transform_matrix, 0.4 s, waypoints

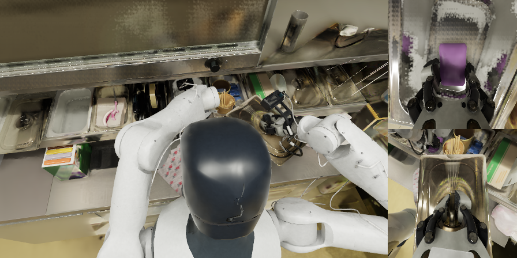R 342 -250 345, 66 38 -65, 50 -87 0, 10. L 554 -15 197, 53 11 -84, 20 -98 0, 56. Camera -76 64 1017, 53 -8 -84, -14 -99 0
right matrix: 0.563 0.495 0.661 0.342 0.322 -0.869 0.376 -0.250 0.761 0.002 -0.649 0.345; gripper: 0.010
left matrix: 0.826 0.204 0.526 0.554 0.174 -0.979 0.108 -0.015 0.537 0.002 -0.844 0.197; gripper: 0.056

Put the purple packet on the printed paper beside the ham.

right matrix: 0.564 0.495 0.661 0.342 0.322 -0.869 0.375 -0.250 0.760 0.001 -0.650 0.345; gripper: 0.000
left matrix: 0.707 0.113 0.698 0.532 0.085 -0.994 0.074 -0.014 0.702 0.007 -0.712 0.277; gripper: 0.016
